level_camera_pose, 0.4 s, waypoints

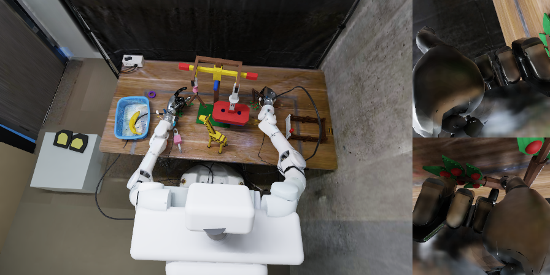R 355 1218 790, -23 84 48, -73 17 -66, 11, tips -23 -151 235, -24 -170 236, -7 -144 142, 13 -145 137, 32 -150 128. L -112 1105 710, 92 -18 36, -25 44 86, 95, tips -45 118 232, -49 229 232, -12 152 144, 5 158 133, 24 163 123. Camera 1254, 0 93 36, 100 0 0
R589805448477584548427517434011t500500500i500500500m500500500r500500500l500500500 L472776428592482536475544586095t500500500i500500500m500500500r500500500l500500500

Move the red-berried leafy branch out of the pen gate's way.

R588807450476584548429518432000
